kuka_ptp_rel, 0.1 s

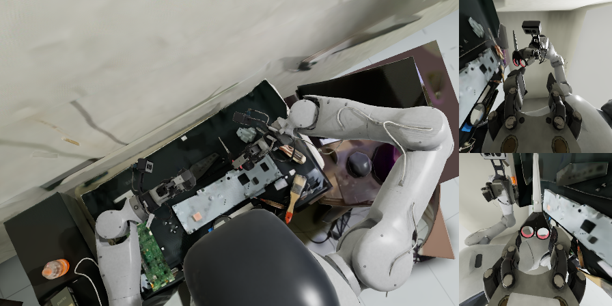R joints 18 -30 -47 -97 65 -23 45, 349 -138 168, -4 90 -43, 4 -43 -90, 58. L joints 70 -71 -69 -85 -28 -5 -69, 382 7 218, 7 -99 9, -1 9 100, 41. Camera 172 -7 1251, 20 -11 -97, -49 -87 0

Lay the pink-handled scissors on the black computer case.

R: PTP_REL {A1 -2.56, A2 -0.49, A3 1.96, A4 -1.62, A5 2.03, A6 -2.86, A7 -1.05}
R: GRIP(41.5)
L: GRIP(39.8)
